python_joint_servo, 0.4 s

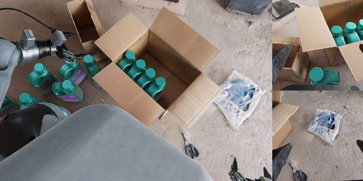R joints -123 68 71 136 27 -27 -30, 300 -328 386, 79 22 -58, 29 -96 2, 101. L joints 117 -59 -86 -115 -29 21 54, 311 448 397, 77 -32 -56, -40 -91 -3, 101. Camera 82 8 1184, 24 17 -96, 58 -81 0
right.servo_j([-2.141, 1.191, 1.232, 2.379, 0.477, -0.472, -0.516])
right.gripper.move(0.101)
left.servo_j([2.035, -1.034, -1.500, -2.002, -0.510, 0.361, 0.934])
left.gripper.move(0.101)

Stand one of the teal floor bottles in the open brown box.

left.servo_j([2.029, -0.947, -1.495, -1.914, -0.507, 0.337, 0.987])
left.gripper.move(0.074)
